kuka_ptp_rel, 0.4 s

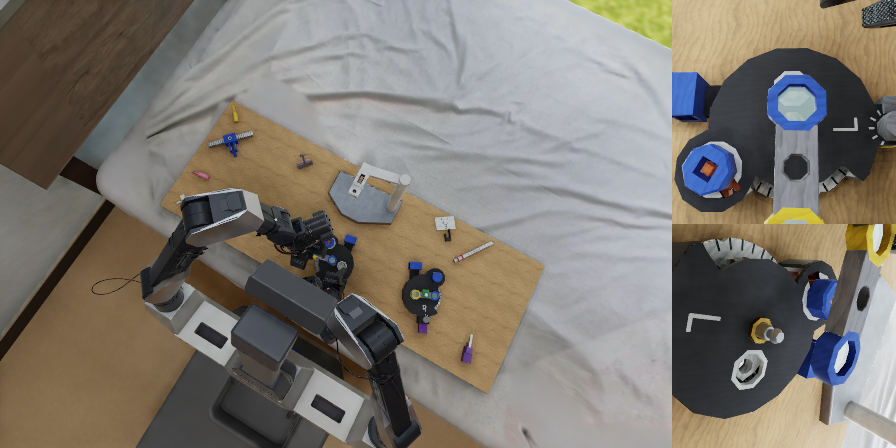R joints 65 126 -39 -38 -55 -68, 252 -49 119, 73 -1 -68, 63 36 68, 38. L joints -43 118 -64 12 3 38, 268 60 119, 5 -24 -97, -98 -19 0, 25. Camera 148 -81 1229, 20 11 -97, 49 -87 0

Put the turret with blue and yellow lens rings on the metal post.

R: GRIP(37.2)
L: PTP_REL {A1 -0.81, A2 3.90, A3 -3.08, A4 -1.10, A5 0.12, A6 -2.14}
L: GRIP(0.0)
